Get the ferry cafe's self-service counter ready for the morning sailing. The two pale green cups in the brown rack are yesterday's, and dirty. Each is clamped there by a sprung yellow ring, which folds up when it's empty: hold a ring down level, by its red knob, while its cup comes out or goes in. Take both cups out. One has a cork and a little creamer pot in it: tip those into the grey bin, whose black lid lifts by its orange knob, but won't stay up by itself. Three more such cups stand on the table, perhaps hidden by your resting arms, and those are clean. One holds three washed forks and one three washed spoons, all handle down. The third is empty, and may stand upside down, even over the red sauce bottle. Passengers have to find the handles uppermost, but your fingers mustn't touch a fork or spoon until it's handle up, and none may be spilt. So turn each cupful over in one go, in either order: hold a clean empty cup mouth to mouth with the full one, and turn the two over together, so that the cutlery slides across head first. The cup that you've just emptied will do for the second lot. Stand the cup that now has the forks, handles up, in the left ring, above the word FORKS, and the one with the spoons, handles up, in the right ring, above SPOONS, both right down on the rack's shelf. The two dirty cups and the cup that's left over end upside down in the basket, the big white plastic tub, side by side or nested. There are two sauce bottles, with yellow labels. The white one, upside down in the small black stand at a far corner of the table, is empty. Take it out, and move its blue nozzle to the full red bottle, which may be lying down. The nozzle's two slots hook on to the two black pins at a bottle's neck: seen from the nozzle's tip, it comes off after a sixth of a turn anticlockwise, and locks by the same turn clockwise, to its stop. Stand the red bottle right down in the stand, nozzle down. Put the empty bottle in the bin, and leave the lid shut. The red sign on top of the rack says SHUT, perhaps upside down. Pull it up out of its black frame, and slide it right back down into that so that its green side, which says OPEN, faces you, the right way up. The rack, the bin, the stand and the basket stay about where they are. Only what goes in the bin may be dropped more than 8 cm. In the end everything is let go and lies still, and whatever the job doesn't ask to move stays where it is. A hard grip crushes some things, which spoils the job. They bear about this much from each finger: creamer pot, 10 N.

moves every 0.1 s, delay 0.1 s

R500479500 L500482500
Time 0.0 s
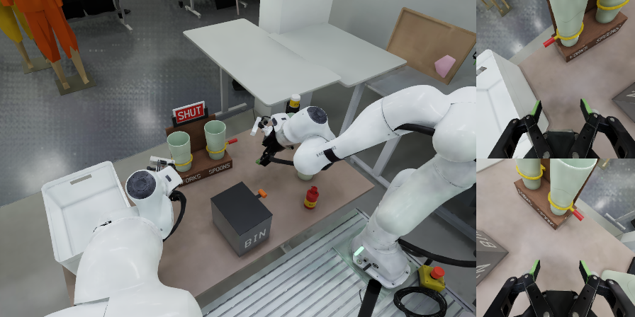C546 R522711467456584531530481593084e634605390 L434709411489584552599512502084e462605276

R500458500 L500465500
R501442499 L500451498
R502444498 L501453498
R503454500496505497500 L500460498497497498500
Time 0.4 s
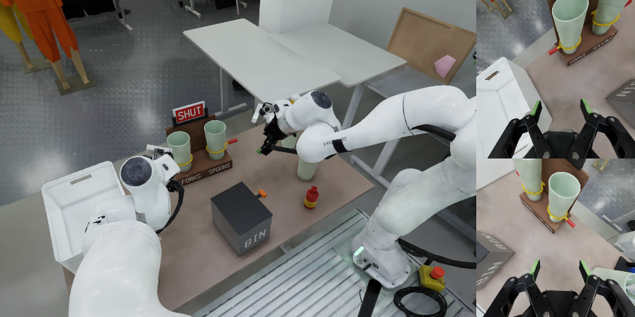C546 R522690467455584532531481593084e642606384 L433691411489584553599512502084e464607268

R506460500492511495500 L500464497494494496500
R515467501491513493500 L498469491491491496500
R523473501491514493500 L496472487489489495500
R530482502491514493500 L493479480489488495500
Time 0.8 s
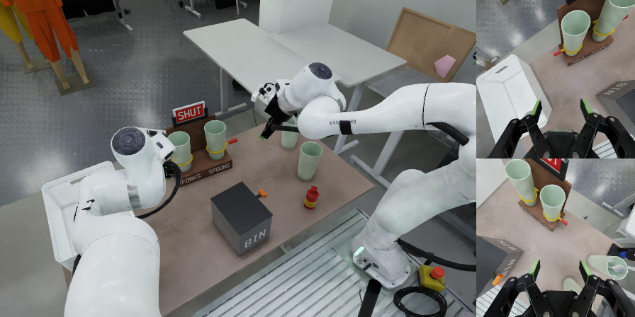C546 R527677467466590528544489589084e645607380 L433679409489589544599507511084e466607265

R530485501491514493500 L491481477490489495500
R532487501491514493500 L491485475490489495500
R532487502491513494500 L493485475490489495500
R532485501491513494500 L493484476490490495500
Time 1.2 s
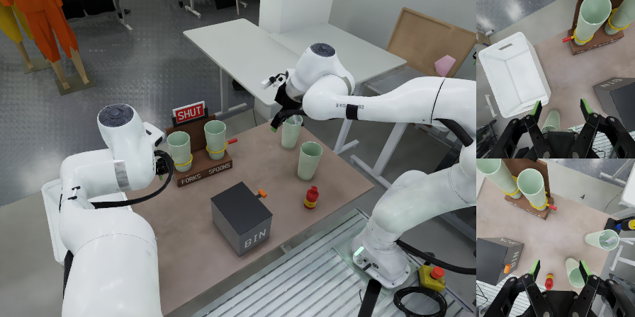C546 R540672468480596521561495579084e645608377 L429672399490596528596502528084e467608265

R531484501491513494500 L493483477490490495500
R529481501491513494500 L492481478489489494500
R528480502490513494500 L493479479489489494500
R528479502490514493500 L493478480490489494500
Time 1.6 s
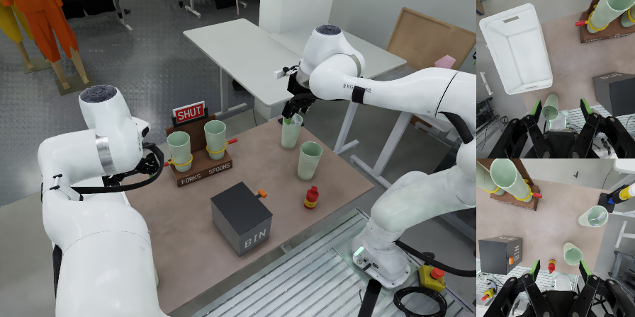C546 R555664469493599509577500564084e644608377 L426664388496599509589500545084e467607268

R527478501490514493500 L494478480490489495500
R515486500494508496500 L497487488494493497500
R504495501 L500495498
R497502500 L501502501
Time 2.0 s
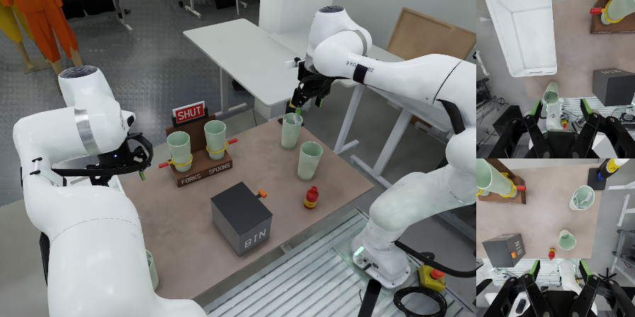C546 R562658469500600500585500553084e641607380 L424658382500600500584500554084e466606271

hold
hold
hold
hold
R491504501501498501500 L502502514502507495460
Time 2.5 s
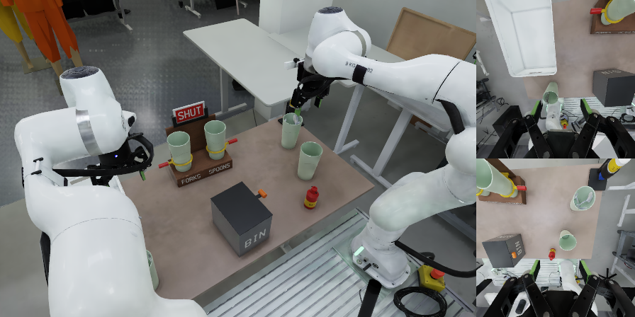C546 R562658469500600500585500553084e641607380 L424658382499600500584500554084e465606273

R481507502502496502500 L503503528505513491460
R476510503503495502500 L501504536506514490460
R478510504502495502500 L502503534506514491462
R480509503502496503500 L505501532507515491470
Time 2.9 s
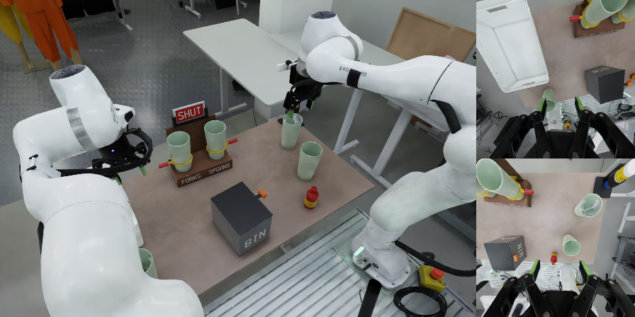C546 R553662470497600503581501559084e639606382 L426660395513599508592485535055e461605280

R479509503502496503500 L503501532508515491479
R478509503502495502500 L501503533508514492488
R478509503502495502500 L502502533508514492500
R478509504502495503500 L502501534509514492500
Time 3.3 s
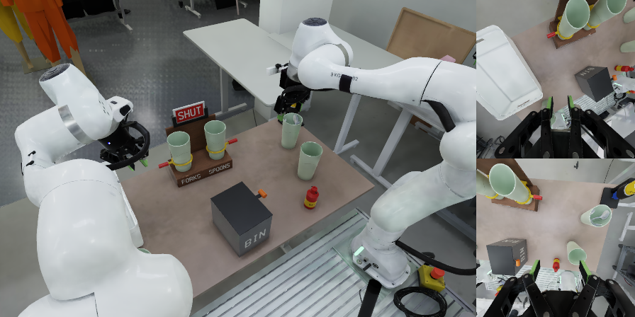C546 R545665471493600505577502563084e637606384 L427661407526595514595472514034e457605288

R479508503502495503500 L501501534510513492500
R479509502502495502500 L500502533510513493500
R478509503503495502500 L501501533510513493500
R478509504503496502500 L500501534511513494500
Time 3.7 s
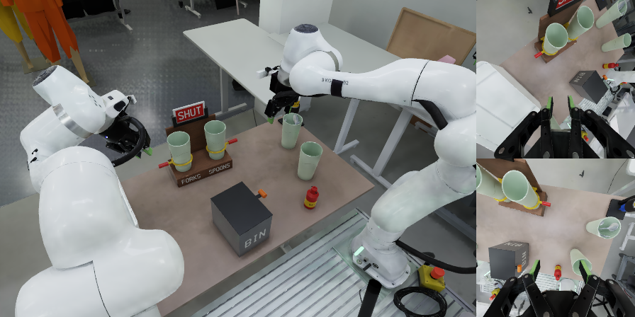C546 R536669472489599508572502569084e635605387 L428662421540589522592461491034e452607298

R479508504502496502500 L499501533512513494500
R479509504502495502500 L498500532512512494500
R478508504502495503500 L497500533512512493500
R478508503502495503500 L497501533512512494500
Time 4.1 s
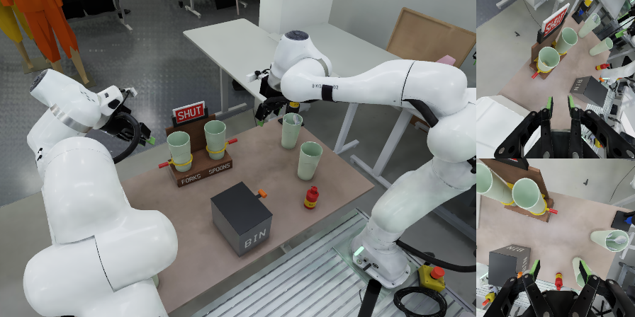C546 R526672473485598511568502574084e631605391 L427662434552580529584457467034e448610309

R478508503502495502500 L497501533513512494500
R478509503502495502500 L498499532514511495500
R478509504503495502500 L498499532514511495500
R479508504503496503500 L498500533514510495500
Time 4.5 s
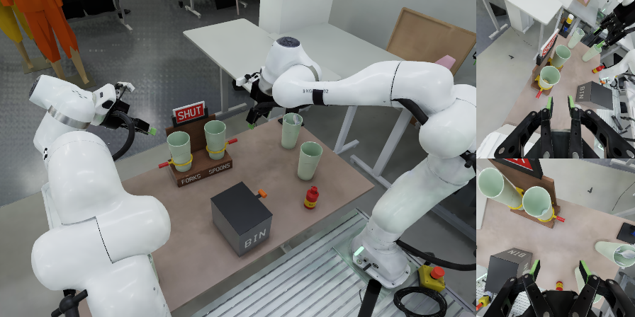C546 R517676474481597512562503578084e627605394 L426663448563569534573460445034e442616320

R478508503503496502500 L498501533514510494500
R478508504502495502500 L499501533515510495500
R478509504502495502500 L500501532516509496500
R478508504502495503500 L503501533516508496500
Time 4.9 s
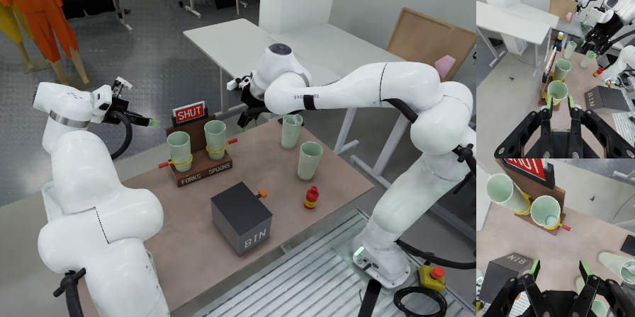C546 R508680475476596514557502582084e623606398 L426663462573556539562470427034e435625331

R478508503502495503500 L505503532516508496500
R487504502501497501500 L503502519509505497500
R489504503501498501500 L505502515508504497500
R488503502502497501500 L507499515511504498500
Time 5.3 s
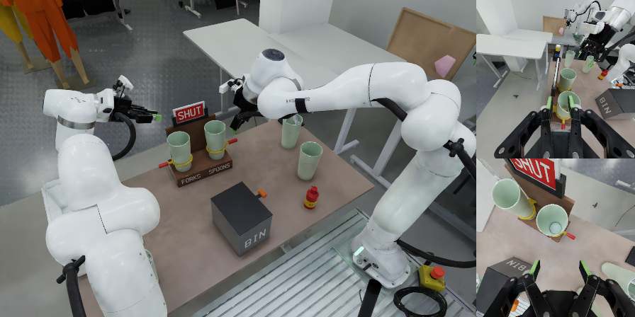C546 R501683476472595515552502585084e619606401 L428665473579545541554482418034e430635339

R486506502502497501500 L509504519510504498500
R492505503 L505505512505502499500
R494501503501499501500 L505500506505502499500
R494501502501498501500 L506499505506502499500
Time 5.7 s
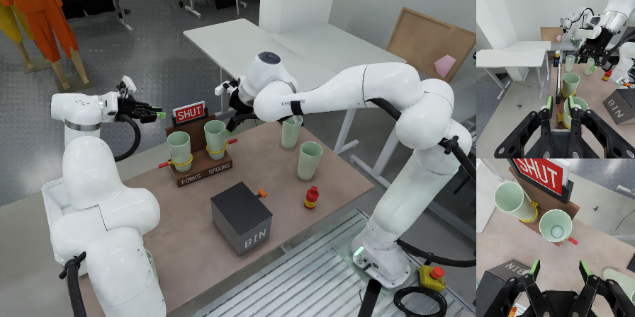C546 R496685477471594516550501587084e616607403 L430665478582538543550490414034e429639342

R493503501 L508504506505502498500
R494503501501499500500 L506504506504501499500
R494501502501499501500 L505502505504501499500
R495501502 L506502504505501499500
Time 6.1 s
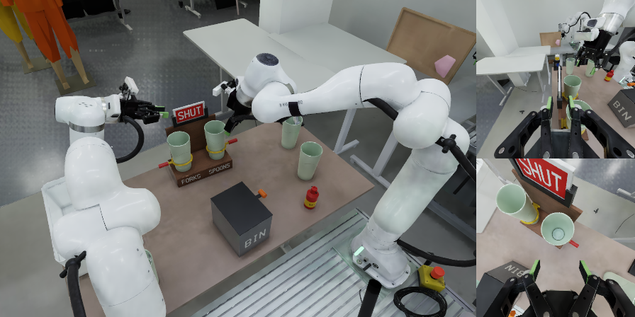C546 R494685477469594516548500588084e615607404 L433666480583534544548495412034e429640343

R495503502500498500500 L506503504505502499500
R495502501 L505503504503501499500
R497500500 L502500503
hold
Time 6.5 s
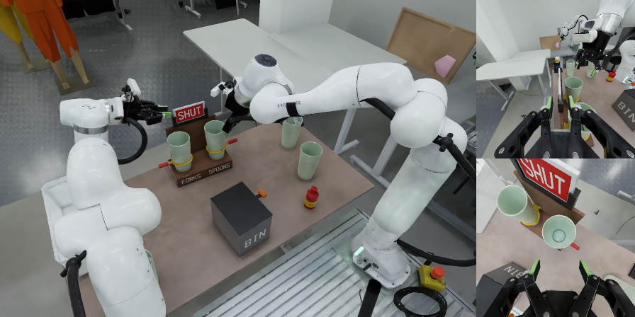C546 R492686477469594516546500589084e614608405 L435667482584531544547499412034e429640343

hold
hold
hold
hold
hold
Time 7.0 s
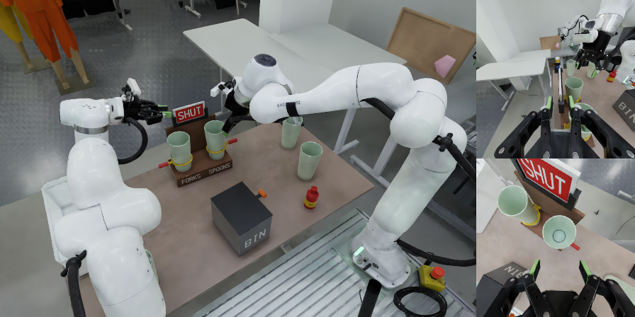C546 R492686477469594516546500589084e614608405 L435667482584531544547499412034e429641343

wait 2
L508504504
L515506507
L513506507
L510504506
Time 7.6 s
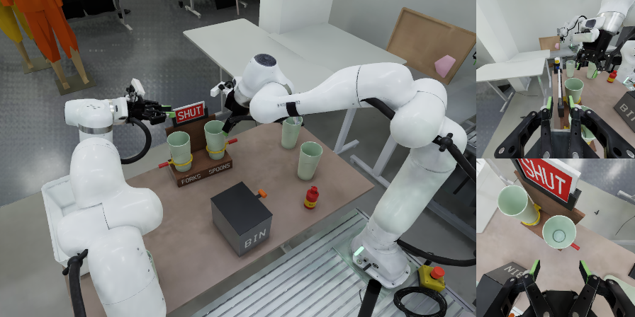C546 R492686477469594516546500589084e614608405 L440668484585530544546499411034e430641345

L507503504500501501500
L510505506
L509505506
L503502503
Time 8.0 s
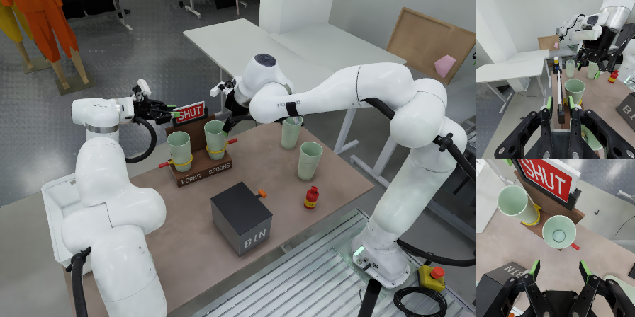C546 R492686477469594516546500589084e614608405 L443670486585531543545500411034e431642346

L502501501
L504502502
L507503504
L507503505
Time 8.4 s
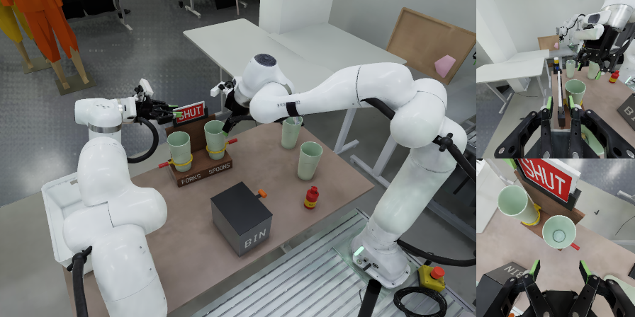C546 R492686477469594516546500589084e614608405 L445670487585531543545500411034e432643346

L505502503
L501501501
hold
hold
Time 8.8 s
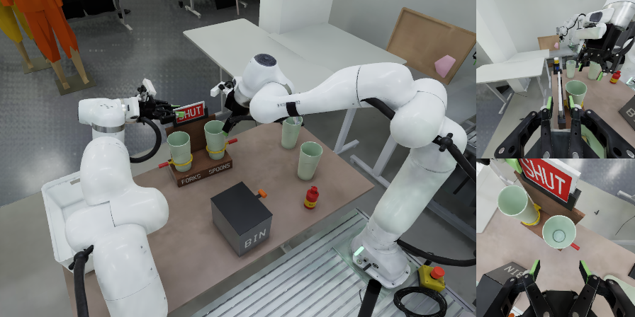C546 R492686477469594516546500589084e614608405 L446671487585531543545500411034e432643347

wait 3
L501500500500500500466
L501500500500500500466
L500500500500500500468
L500500500500500500477
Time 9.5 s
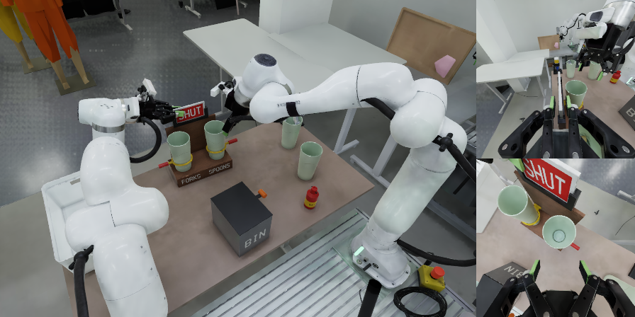C546 R492686477469594516546500589084e614608405 L446671488585531543545500411015e433643347

L500500500500500500486
L500500500500500500493
L500500500500500500493
L500500500500500500493
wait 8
R503487494499499508460 L500492500
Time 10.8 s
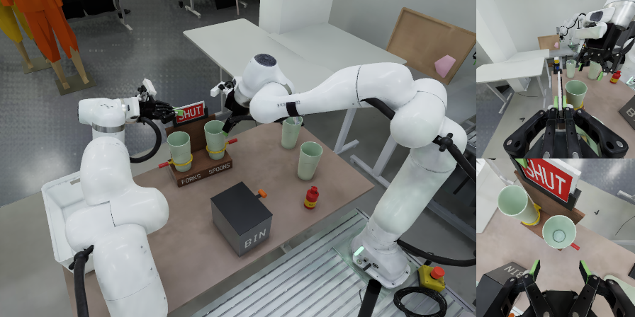C546 R492686477469594516546500589084e615608404 L446671488585531543545500411007e433643347

R506475488497497515460 L500483500
R511468484497496518460 L500469500
R510471484496496517462 L500463500
R507473485496496517471 L503457496497501495493
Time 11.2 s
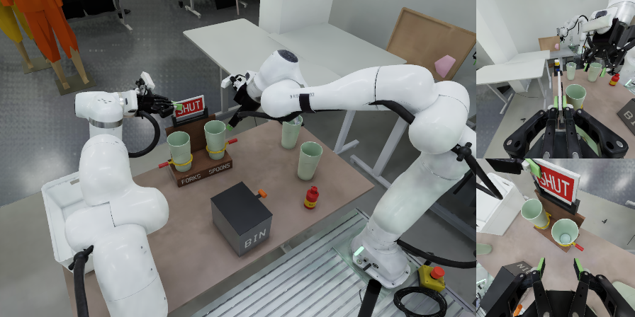C546 R495674471447584510540515590055e625606396 L446660488585531543546500411007e432643346

R509472486496496517479 L505454492494501491493
R511471486496496517488 L508463484493502490493
R512471486496496517500 L512472478493503491493
R514473487496497517500 L516481475494504492493
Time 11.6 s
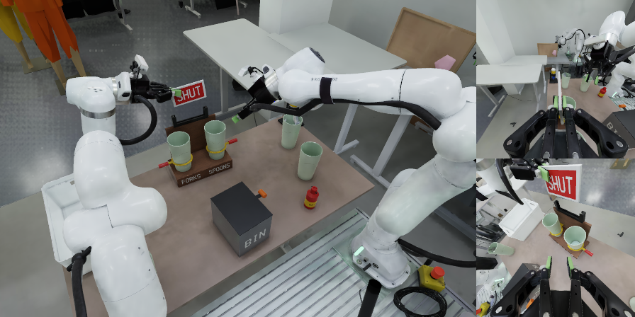C546 R499661466428569502530529591034e637605390 L450644482589524538542485411007e432640344

R514472487496497518500 L515485476495503493493
R515473487496496518500 L514489475495504493493
R516473489496496517500 L514489474494504493493
R515472488496496517500 L514489474494505493493
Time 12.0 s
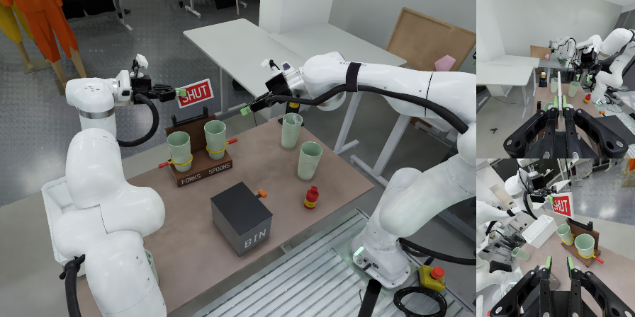C546 R506649461413548494516540590034e649607387 L456639471593518531535473410007e434632338

R514471487496496517500 L515489475494505494493
R511472486496496517500 L515489475494506494493
R508472486496496516500 L514488476494506494493
R503484491498498510500 L508492485497504496493
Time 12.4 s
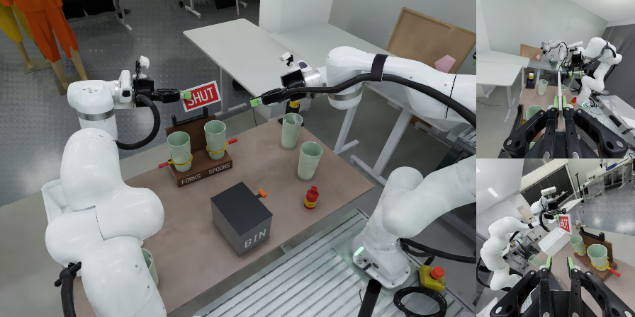C546 R510637455405527488502547588034e659610386 L462635462596514523526463411007e435628334

R492492493498498508500 L507493487497503497493
R483494493497498509500 L509492485496504497493
R481492494498498510500 L510491482496505497493
R490496500499499505500 L504494491498503498493
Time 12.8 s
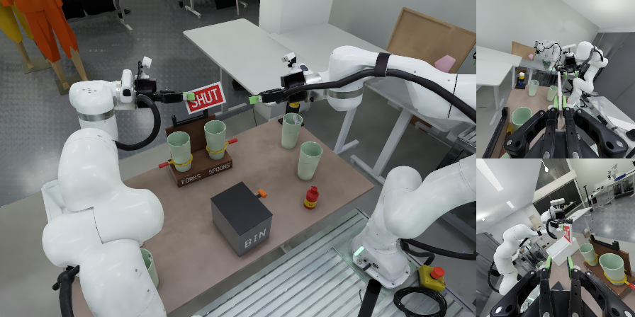C546 R507633451402513484493550587034e661610388 L465632456598511516519457412007e435626332

R492498500499500502500 L503496494498502498493
R491500500 L504496493498502497493
R488501499500500501500 L505495492498503498493
R489501500 L503496493498502498493
